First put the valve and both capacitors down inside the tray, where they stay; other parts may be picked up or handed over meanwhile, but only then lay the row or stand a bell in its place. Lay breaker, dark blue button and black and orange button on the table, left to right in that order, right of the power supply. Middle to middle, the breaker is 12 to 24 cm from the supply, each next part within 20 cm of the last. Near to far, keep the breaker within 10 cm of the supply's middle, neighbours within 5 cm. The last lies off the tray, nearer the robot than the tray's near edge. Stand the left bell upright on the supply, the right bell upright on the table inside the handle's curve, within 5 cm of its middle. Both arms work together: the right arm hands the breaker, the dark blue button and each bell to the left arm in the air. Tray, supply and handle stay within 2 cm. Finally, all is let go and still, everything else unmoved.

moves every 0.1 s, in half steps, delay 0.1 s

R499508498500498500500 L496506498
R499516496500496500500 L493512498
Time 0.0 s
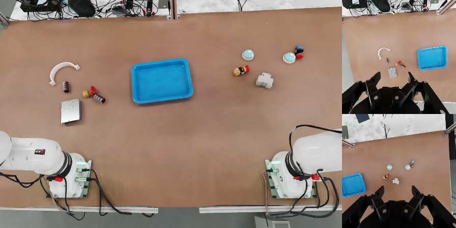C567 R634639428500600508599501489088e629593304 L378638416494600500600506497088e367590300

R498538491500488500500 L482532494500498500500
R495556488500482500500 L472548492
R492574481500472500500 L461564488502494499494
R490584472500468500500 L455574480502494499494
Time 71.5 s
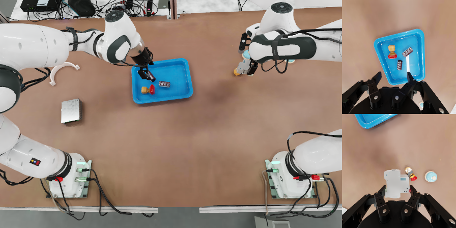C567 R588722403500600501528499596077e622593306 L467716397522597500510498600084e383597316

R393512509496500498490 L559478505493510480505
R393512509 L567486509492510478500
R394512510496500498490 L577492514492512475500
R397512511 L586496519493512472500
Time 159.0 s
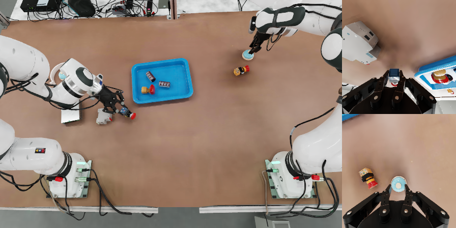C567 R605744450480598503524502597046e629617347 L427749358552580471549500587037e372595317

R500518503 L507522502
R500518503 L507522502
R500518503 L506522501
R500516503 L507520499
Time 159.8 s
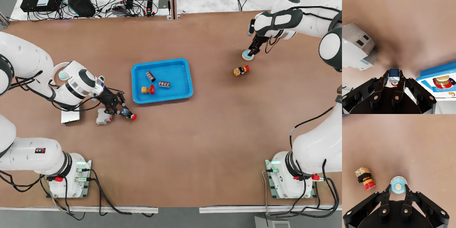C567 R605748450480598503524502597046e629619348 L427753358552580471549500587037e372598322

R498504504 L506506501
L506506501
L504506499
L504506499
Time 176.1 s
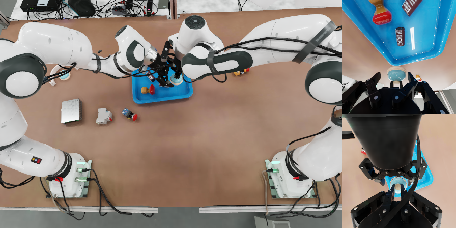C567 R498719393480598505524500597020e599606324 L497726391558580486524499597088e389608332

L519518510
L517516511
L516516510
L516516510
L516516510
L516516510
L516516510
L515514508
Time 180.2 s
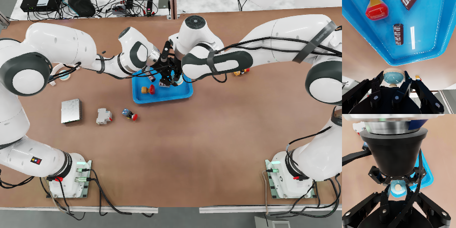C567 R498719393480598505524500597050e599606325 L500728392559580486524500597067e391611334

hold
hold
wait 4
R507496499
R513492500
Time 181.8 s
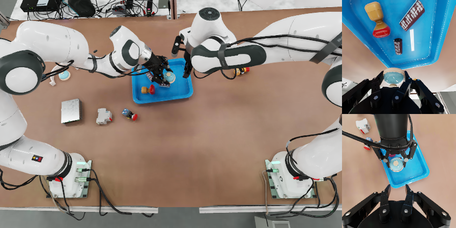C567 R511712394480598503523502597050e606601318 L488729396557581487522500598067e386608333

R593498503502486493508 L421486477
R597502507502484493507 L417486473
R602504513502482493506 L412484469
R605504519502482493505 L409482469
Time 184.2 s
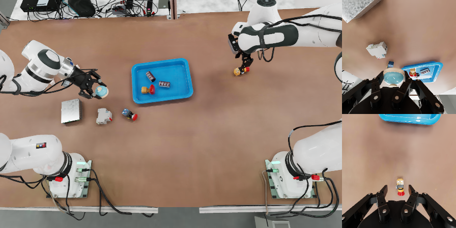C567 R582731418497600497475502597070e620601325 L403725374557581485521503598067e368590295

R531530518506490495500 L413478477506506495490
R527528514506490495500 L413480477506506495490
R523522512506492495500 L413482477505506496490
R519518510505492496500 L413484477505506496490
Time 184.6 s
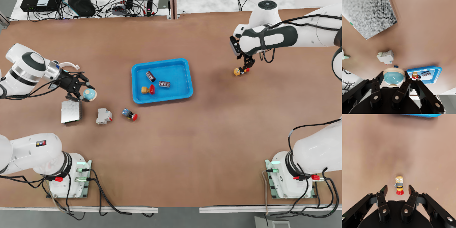C567 R585735419498600497473502596070e621602328 L389724369557581485522503598067e367589292

R518514509505494496500 L414486478505506496490
R516510510505494496500 L414490478506506495490
R513508510505494496500 L414494478506504495490
R513506510505494496500 L426496484506504495490
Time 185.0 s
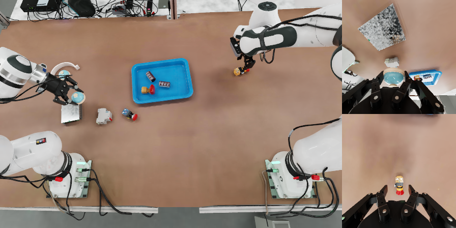C567 R586737420498600497472502596070e621603329 L375724365557581485522503598067e365589290

R512504511506494498500 L429502484506506495490
R512504511506494498500 L434508487505506496490
R511504509506494498500 L445508491503506495490
R512504508505494496500 L454516494503506495490
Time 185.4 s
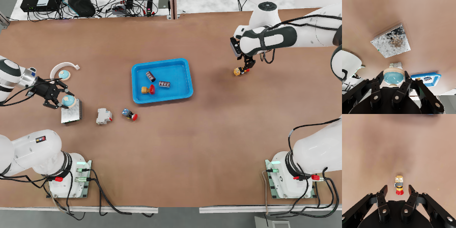C567 R586737420498600497472502596070e621603329 L364725361557581486521502598067e363589290

R511504507505496496500 L462520498503508495490
R511504507505496496500 L466524500501508494490
R511504507505496496500 L470524504501508494490
R511504507505496496500 L474524509502506496490
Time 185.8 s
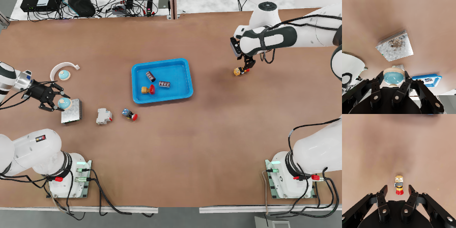C567 R586737420498600497472502596070e621603329 L359727359557581486521501598067e362589291

R511504507505496496500 L475522513503506497490
R509504505505496496500 L474522516503506497490
R507504502 L474522516503506497490
R504504499 L476520518503506497490
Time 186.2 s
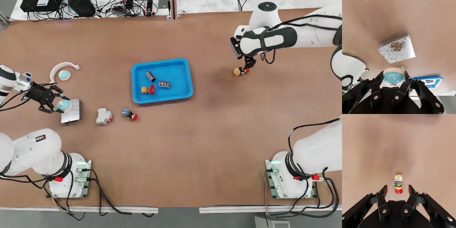C567 R587737421500600499470501595070e621603329 L357729358558580486521502598067e360589293

L476520518503506497490
L477518519503506497490
L480516520503506497490
L480512520505506496490
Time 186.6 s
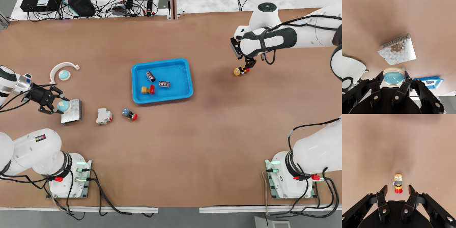C567 R588737421500600499469501595070e621603329 L356731357558580486521502598067e359590295

L483510520505506496490
L483508520503506497490
L484508521503506497490
L484508521503506497490
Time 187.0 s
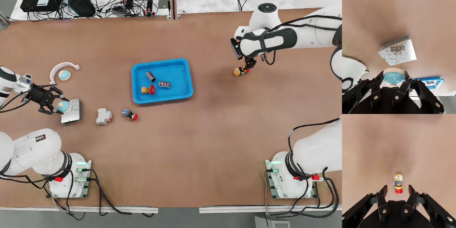C567 R588738421500600500469501595070e621603329 L356731357558580486521502598067e359590295

L484508521503506497490
L485508520503506497490
L485508520503506497490
L486508517503506497490
L489508515
L490506513
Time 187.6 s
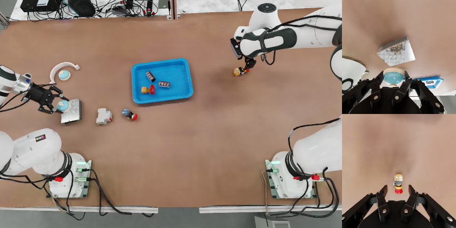C567 R588738421500600500469501595070e621603329 L355732358558580486522501597067e358590296

L492506512
L491506511
L491506511
L491506511
L492506509
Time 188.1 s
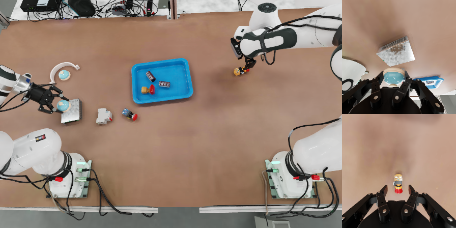C567 R588737421500600500470500595070e621603329 L355732358558580486523501597067e358590297

L492506509
L493504511
L495504509
L495504509
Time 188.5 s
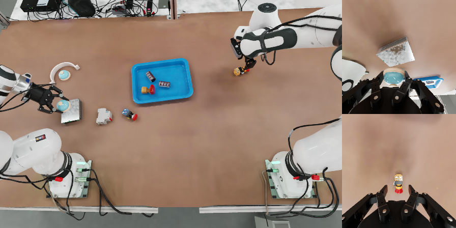C567 R588737421500600500470500595070e621603329 L355732359558580486523500597067e358590297

L495504507
L495502507
L495502507
L495502507
L497502505
L497502505
L498502507
L499502506
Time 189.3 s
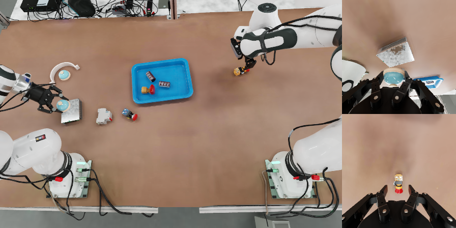C567 R588737421500600500470500595070e621603329 L354732359558580486524500597067e358590298

L499502506
L498502504
L498502504
L498502504
L499502506
L499502506
L501502504
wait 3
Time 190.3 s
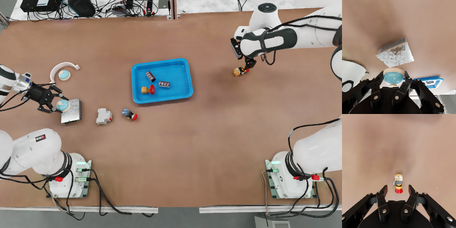C567 R588737421500600500470500595070e621603329 L354732359558580486524500597067e357590298

hold
R500504500 L500504503
R500508500 L501508502
R500518500500498500500 L501520502
R500530500 L501530502
R498546501501496502500 L503544503
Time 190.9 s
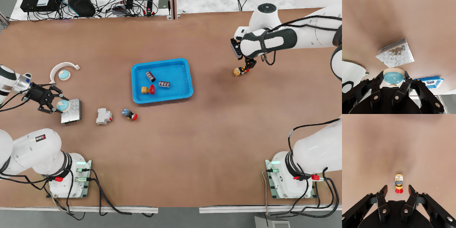C567 R588738420501600499469501595070e621603329 L354734359558580485525500597067e356591300

R495562504500494503500 L504552505
R494572505 L506552508
R492576509 L509550511
R493570511 L510540512
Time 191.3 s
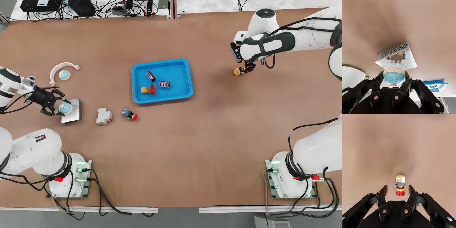C567 R588743419501600499468501595070e621604331 L353740358557580484526501597067e354592305

R493562514 L509532514
R493552514 L509522514502494499490
R493542514 L509514514503494497490
R492534515 L510508512503494497490
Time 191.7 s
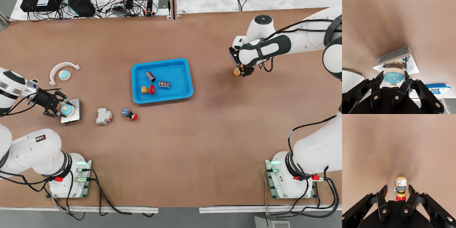C567 R589751418501600499467501594070e620607335 L353746358557580483526502597067e351594310

R492528515 L510502512503496497490
R492522515 L510500512
R492518515 L510500512
R492516515 L510500512
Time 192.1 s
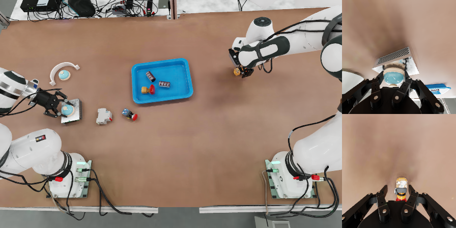C567 R589753418501600499467501594070e620608337 L353746358558580483526502597067e351594311

R492516515 L511500509
R493516514 L511500509
R495514512 L511500509
R498508510500500500460 L511500509
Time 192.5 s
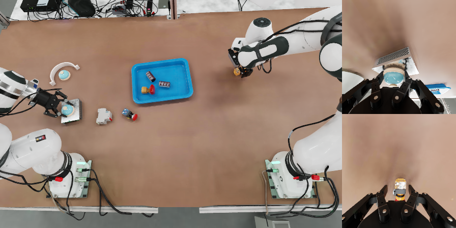C567 R588754419500600499467501594070e620609338 L353746358558580483526501597067e351594311

R499502506500500500460 L511498509
R500498503502500499460 L509500508
R500496500502500499460 L507500505
R499494498500500500460 L505500503
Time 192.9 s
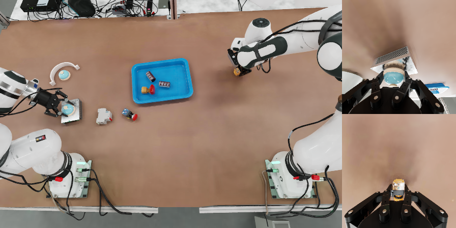C567 R588755420500600499467501594041e620610339 L354746359558580484525501597067e351594311

R500496497500500500460 L505500503
R500496497500500500460 L504500502
R500496497
R500496497
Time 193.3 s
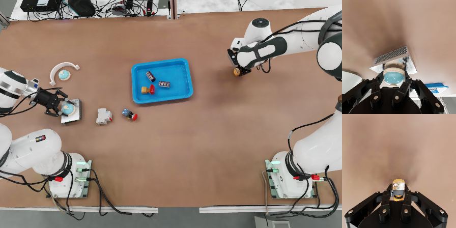C567 R587755420500600500467501594041e620610339 L354746360559580485525500597067e351594311

R500496497
R500496497
R500492497
R500488497
R500478497
R502468499
R500452497
R502438493
R502424490
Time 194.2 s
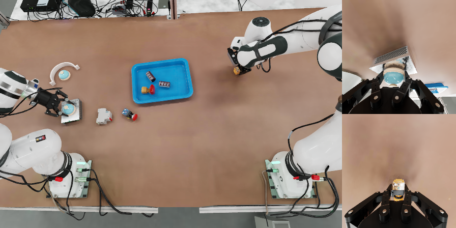C567 R587754422500600501467500594041e620609338 L354746360559580485524500597067e351594311

R501416486
R500426484
R499434483
R497444481495500504490
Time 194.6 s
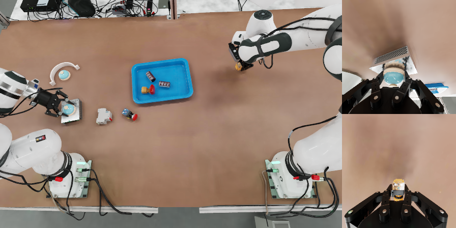C567 R588745423502600502466499594041e620606334 L354746359559580485524500597067e351594311

R499452480495500504490
R499458480495500504490
R499462480494500505490
R499466480494500505490
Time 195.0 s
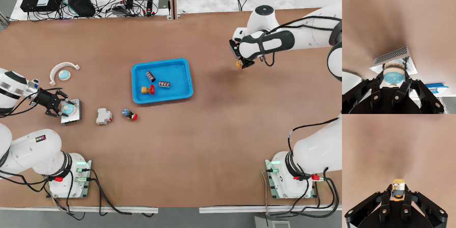C567 R588740423502600502467499594041e620604331 L354746359559580485524500597067e351594311

R499466480494500505490
R499464483495498504490
R499464483497498505490
R497468484497498505490
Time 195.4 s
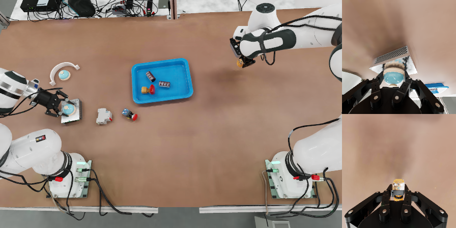C567 R588737422502600502468499595041e620603329 L354746360559580485524500597067e351594311

R499474483494498505490
R499480480494498505490
R500484482494498505490
R499484483494496505490
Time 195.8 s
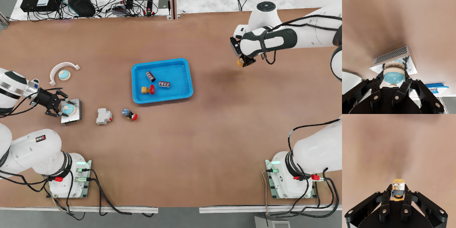C567 R588736422502600502468499595041e620602328 L354746360559580485524500597067e351594311

R499484483495496504490
R497484484495496504490
R497484484497496505490
R497484484497496505490
R500484484495496504490
R500484484495496504490
R500484484495496504490
R500484484495496504490
R500484484495496504490
R498484486497498505490
R499486490
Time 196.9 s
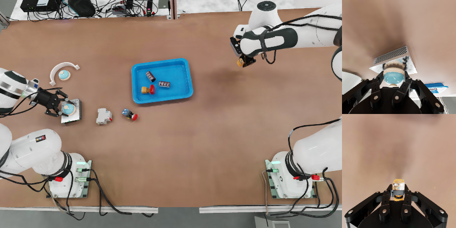C567 R587735421501600500467500595041e621602328 L354746360559580485524500597067e351594311

R501492492
R501498492
R501502492
R501504492
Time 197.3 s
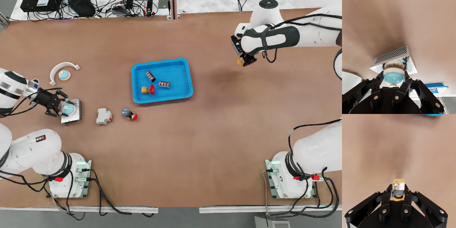C567 R587733421500600500467500595041e621601327 L354746360559580485524500597067e351594311

R501504492
R501502492
R501500494
hold
hold
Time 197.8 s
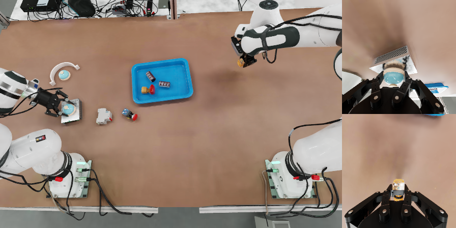C567 R587734420500600499467501594041e621601327 L354746360559580485524500597067e351594311

hold
hold
hold
hold
hold
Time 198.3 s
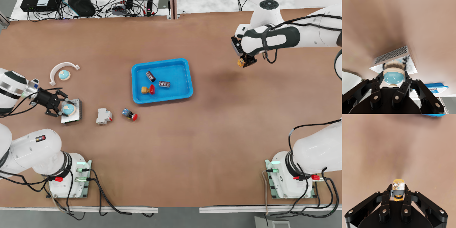C567 R588733420500600499467501594041e621601326 L354746360559580485524500597067e351594311

hold
R498494501500498500490 L498500501500498500521
R497486503 L498500501500498500521
R484470493500492500490 L500500500500500500521
R472456485500490500490 L500500500500500500515
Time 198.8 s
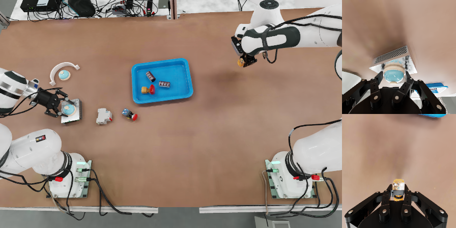C567 R587733420500600500466500594041e621601325 L354746360559580486524500597079e351594311

R452452470499486498490
R436456457499482498490
R436466455499482498490
R431478451497482497490
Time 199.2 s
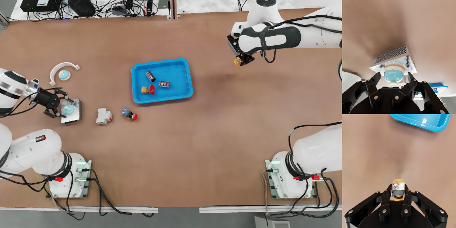C567 R580726417499600501459499591041e620599322 L354746360559580486524500597088e351594311

R429486450497480497490
R424490449497480497490
R445494462497484497490
R445494462497484497490
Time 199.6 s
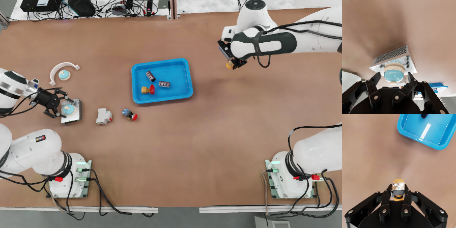C567 R568724410499600501450499587041e618598318 L354746360559580486524500597088e351594311

R441496461499482498490
R432496456499478498490
R446496464499484498490
R442496462500482497490
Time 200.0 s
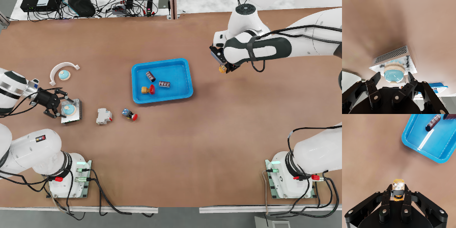C567 R559724404499600500442499582041e616598317 L354746360559580486524500597088e351594311

R438496463500480497490
R427496457500478497490
R445498468499482496490
R443498469499480496490
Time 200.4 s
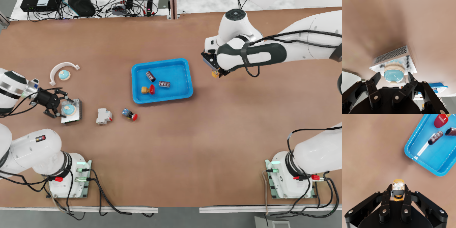C567 R548724398498600500435499576041e614597316 L354746360559580486524500597088e351594311

R439500470499478496490
R428500467501476494490
R441500479501480494490
R435502479501480494490
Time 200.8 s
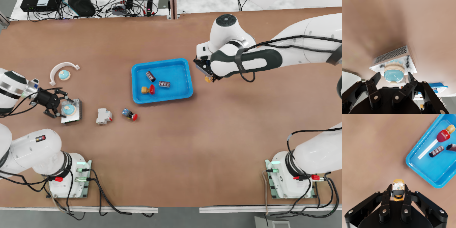C567 R540723391498600500427499568041e612597315 L354746360559580486524500597088e351594311

R429504481501478494490
R420506476499474496490
R433508486499480496490
R429510484499478496490 L498498501
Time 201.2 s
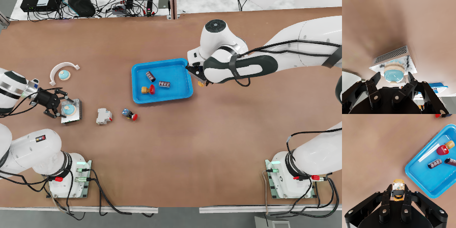C567 R530722384498600500420499560041e610598315 L354746360559580486524500597088e351594311

R426510484499478496490 L498496501
R415510477499474496490 L498492501
R430510485499480496490 L500492500
R426510484499480496490 L500484500
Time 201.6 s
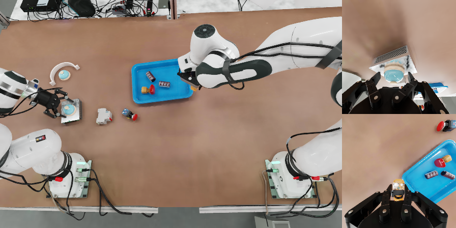C567 R521722379498600500414498551041e607599316 L354746360559580486524500597088e351594311

R423510483501478494490 L500476500
R413510477501474494490 L499470498
R429510484501480494490 L500472497
R425512482499480496490 L498466494
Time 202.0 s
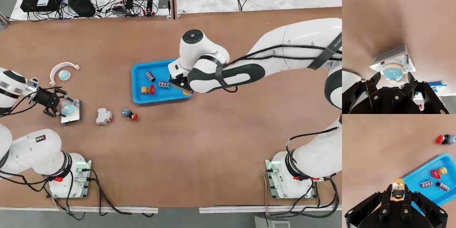C567 R511722373498600500409499541041e604601318 L354744361559580486524499597088e352593309

R423512483500478497490 L498458491
R413512477502476496490 L497452490
R430512485502482496490 L494460487
R425514482501482494490 L493452485
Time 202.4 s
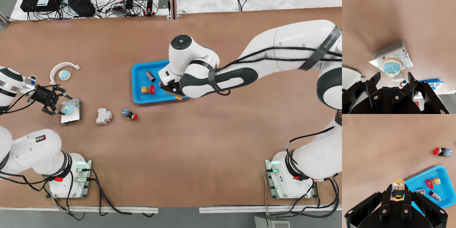C567 R501722368498600500405498531041e600604320 L355740362560579487523498597088e354592306

R422516482501480494490 L492446484
R410518476501478494490 L492436484
R428518485500484497490 L490448485
R423526483500484497490 L488446486
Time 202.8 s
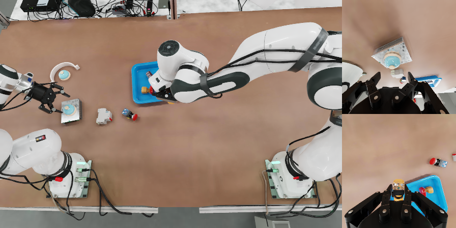C567 R491722362499600500402499521041e595607322 L356733362560579487523498597088e356591300

R422532485502482496490 L489446483
R418534480501480494490 L489446483
R411546475501480494490 L488450486
R409556475502480496490 L487456487
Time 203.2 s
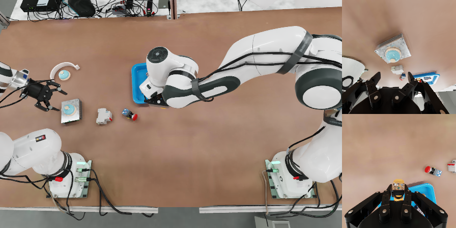C567 R482724357498600499401498512041e589611324 L356726361560579487523498597088e359590294

R426554486502484496490 L487468487
R438568494502486496490 L487480487495502504500
R448580500503486495490 L485488489495502504500
R460592508503488495490 L487494487494502502500
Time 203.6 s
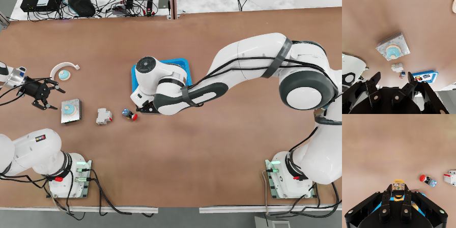C567 R472730351498600498400498503041e582618327 L356722361559580488523497597088e361589291

R468602511503490495490 L487494487494502502500
R474600516505494496490 L487494487494502502500
R479596518506498498490 L487494487494502502500
R481584518 L487494487494502502500
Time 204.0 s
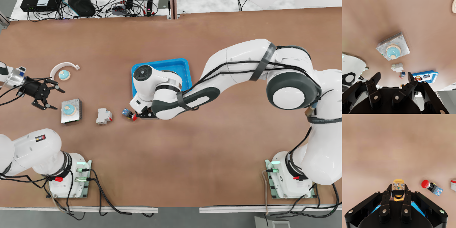C567 R470741350500600497400500499041e578625329 L356722361559580488523497597088e361589290

R483572517506500498490 L487494487494502502500
R483560517507500499490 L489494493
R483554517507500499490 L492494499
R484546516507502499490 L494494502
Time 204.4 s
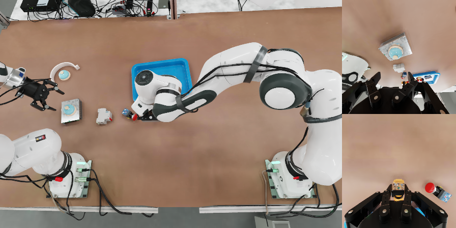C567 R470749350500600497400500498041e575629331 L355722359559580486524500597088e361589290

R486540514506502498490 L497496503
R486532514506502498490 L497496503
R486528514507502499490 L497496503
R487526516507502499490 L497496503
